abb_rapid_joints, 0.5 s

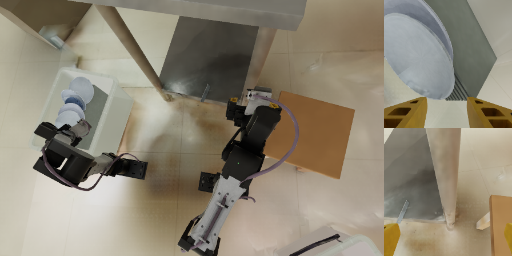R joints -19 51 64 -48 -15 -9, 268 -278 506, 83 -1 -55, -2 -100 -2, 94. L joints 70 77 29 -7 3 109, 110 518 241, 24 52 -82, -57 -61 -55, 35. Camera 31 -214 1126, 21 17 -96, 17 -98 -14
T_ROB_R: MoveAbsJ [-19.1,50.5,63.6,-48.3,-15.0,-9.4], vmax, fine, tool0;
T_ROB_R: g_MoveTo 94.0;
T_ROB_L: MoveAbsJ [70.2,77.0,29.0,-7.3,3.4,109.4], vmax, fine, tool0;
T_ROB_L: g_MoveTo 34.8;

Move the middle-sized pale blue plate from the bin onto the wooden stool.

T_ROB_L: MoveAbsJ [70.6,83.9,25.9,6.1,2.9,110.9], vmax, fine, tool0;
T_ROB_L: g_MoveTo 33.7;
